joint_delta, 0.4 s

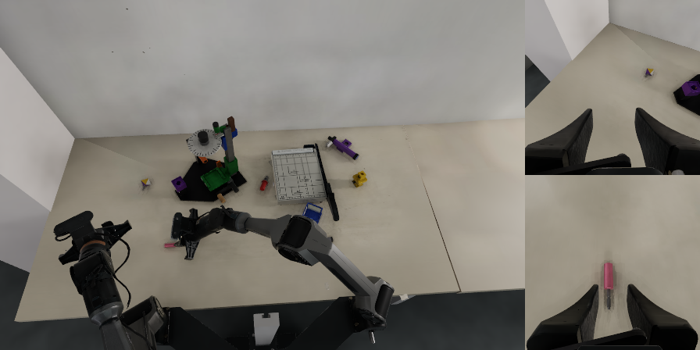R joints 58 139 -102 57 25 -76, 248 255 10, 2 71 -71, 100 -4 0, 29. L joints 27 39 -34 2 40 -1, 199 410 229, 65 38 -66, 49 -87 -2, 45. Camera -130 5 992, 53 -3 -85, -6 -100 0

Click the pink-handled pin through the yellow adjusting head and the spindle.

R508552432469523533500 L500500500500500500501
